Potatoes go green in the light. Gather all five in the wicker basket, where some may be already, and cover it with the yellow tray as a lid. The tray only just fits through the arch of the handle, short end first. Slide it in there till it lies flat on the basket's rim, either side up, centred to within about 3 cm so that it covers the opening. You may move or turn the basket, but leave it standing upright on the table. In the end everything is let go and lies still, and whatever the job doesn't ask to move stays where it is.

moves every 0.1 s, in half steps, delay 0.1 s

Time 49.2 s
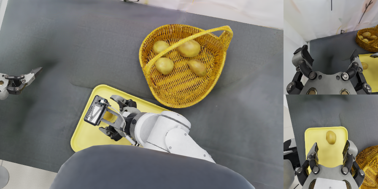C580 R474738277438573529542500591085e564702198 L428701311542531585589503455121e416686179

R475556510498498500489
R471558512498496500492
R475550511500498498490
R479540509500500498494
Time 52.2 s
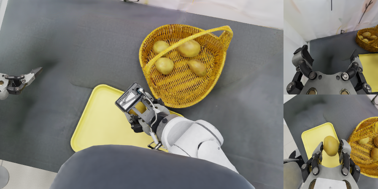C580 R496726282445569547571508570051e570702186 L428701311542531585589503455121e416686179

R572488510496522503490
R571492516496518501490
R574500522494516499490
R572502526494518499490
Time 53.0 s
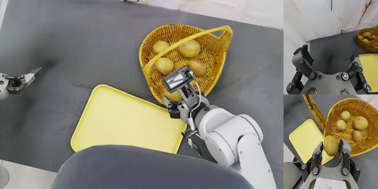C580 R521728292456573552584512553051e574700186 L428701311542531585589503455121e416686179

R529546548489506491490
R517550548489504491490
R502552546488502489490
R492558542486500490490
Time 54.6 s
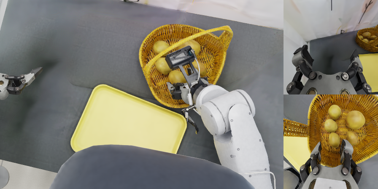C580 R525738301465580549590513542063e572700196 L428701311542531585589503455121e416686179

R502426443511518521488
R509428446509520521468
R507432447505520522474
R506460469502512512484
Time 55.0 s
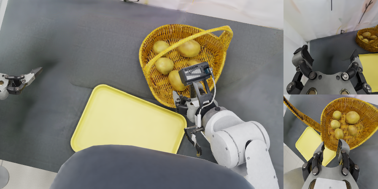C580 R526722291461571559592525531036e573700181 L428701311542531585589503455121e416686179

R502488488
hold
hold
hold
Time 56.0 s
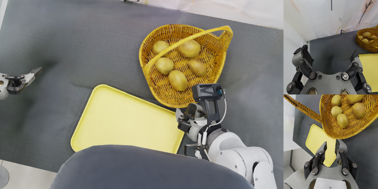C580 R526730276458572554588547507027e570697165 L428701311542531585589503455121e416686179

R499600351445542528500e471448395
R502566395464528515500e480460432
R499528452485512506500e492480469
R500508488
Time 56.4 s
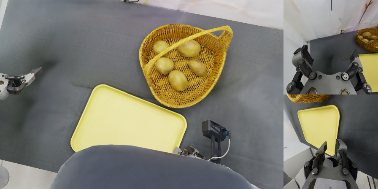C580 R527748252456580541576557470027e565689148 L428701311542531585589503455121e416686179

hold
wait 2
R500506500
R498512502
R498514502
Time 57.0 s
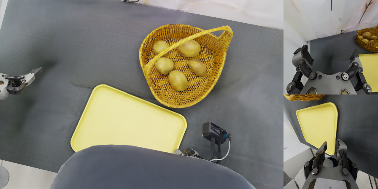C580 R527748252457580541576557469027e565689147 L428701311542531585589503455121e416686179

R496514503
R496512503
R494512503
R495512505
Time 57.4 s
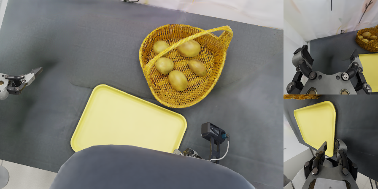C580 R527751252457580541576557469027e564689147 L428701311542531585589503455121e416686179

R495512505
R495512507
R495514507
R495510505
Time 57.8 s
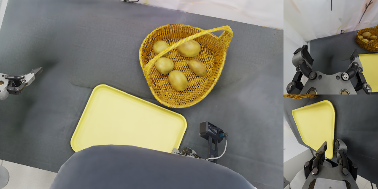C580 R526754253457580541576557469027e564690149 L428701311542531585589503455121e416686179

R495508505
R493508507
R495510507
R497510505
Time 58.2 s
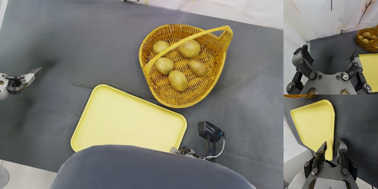C580 R525756254457580541576557469027e563691149 L428701311542531585589503455121e416686179

R498510502
R500500500
R500500500
hold
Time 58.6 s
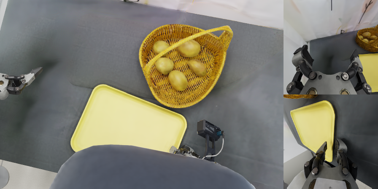C580 R525757254457580541576557469026e563691150 L428701311542531585589503455121e416686179

hold
R500504500500500500491
R500506500500500500491
R500508500500500500487
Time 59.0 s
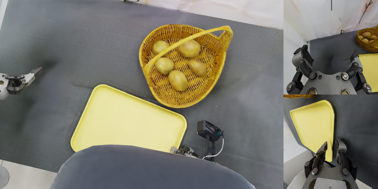C580 R525757254457580541576557469019e563691150 L428701311542531585589503455121e416686179

R498508502500500500491
R498508502500500500485
R498506500502500500489
R498504500502500500495
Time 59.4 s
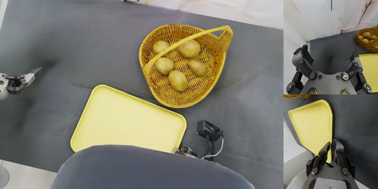C580 R525758254457580541576557469006e563691150 L428701311542531585589503455121e416686179

R500504498500500500495
R497490496503500510495
R497476494507502519495
R499468492509504523495
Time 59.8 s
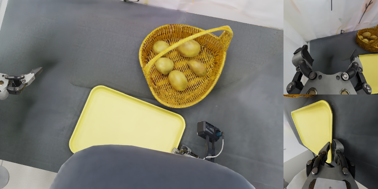C580 R524756254451576543572563470006e562690148 L428701311542531585589503455121e416686179

R499466490511506525495
R496460488512506527495
R496456488512504529495
R497448492514504530495
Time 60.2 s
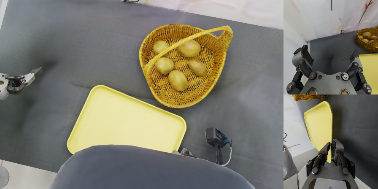C580 R523748252439561551557578475006e561686143 L428701311542531585589503455121e416686179

R499444492512504531495
R499468494506502517495
R502492500
R498498500
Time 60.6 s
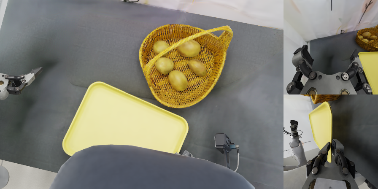C580 R523741251433550555546586478006e561684140 L428701311542531585589503455121e416686179

hold
R498496502
R498496502
R498496502
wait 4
R514496488500504500495
R529492474500508500495
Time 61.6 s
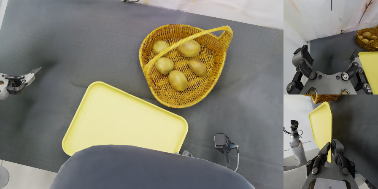C580 R524740250433549556545587479006e561682139 L428701311542531585589503455121e416686179

R545490457500512498495
R549488449500514498495
R539492458498510498495
R541492458498510498495
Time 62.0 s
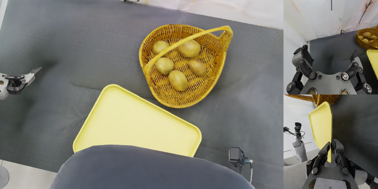C580 R533738243438549561544586475006e559674132 L428701311542531585589503455121e416686179

R549486457500514498495
R545492459498514498495
R547492461496516499495
R558488464498520498495
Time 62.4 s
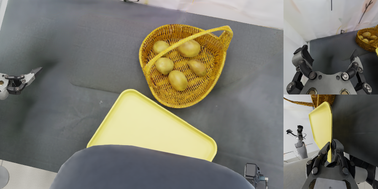C580 R541734236444549567541586472006e557666126 L428701311542531585589503455121e416686179

R550492469498518498495
R556494480498524498495
R567490489498534498495
R571492500495538497495
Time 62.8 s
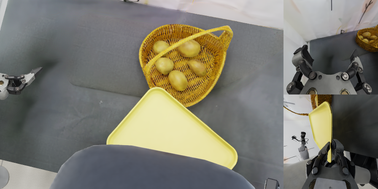C580 R552732232455549574537586466006e553660123 L428701311542531585589503455121e416686179

R562496510495536497495
R538496511498522498495
R528498512498518498495
R529500518498520498495
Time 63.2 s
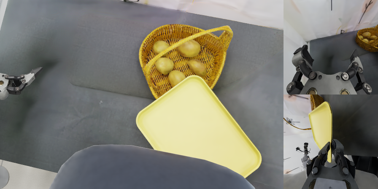C580 R563731233472552581531584456006e546658123 L428701311542531585589503455121e416686179

R529498518500520498495
R520498513500514500495
R514500514498510500495
R510500515500508498495
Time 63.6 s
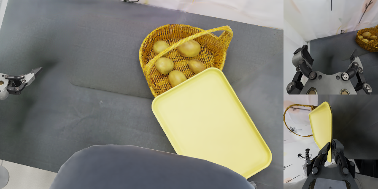C580 R568731236482553583526584452006e543660124 L428701311542531585589503455121e416686179

R506498515500508498495
R506500513500508500495
R506500515500506500495
R508500513500506500495
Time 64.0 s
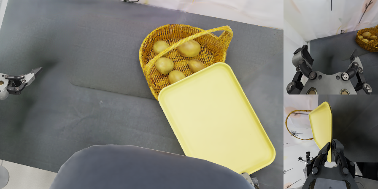C580 R569731239486553583523584450006e541661125 L428701311542531585589503455121e416686179

R505500509
R503500504
hold
hold
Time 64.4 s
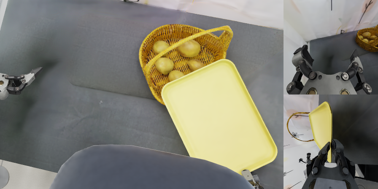C580 R570731240488553584522584450006e541663126 L428701311542531585589503455121e416686179

hold
R494502515498502498495
R488500530
R477494552
R474496560500500500495
R471494565
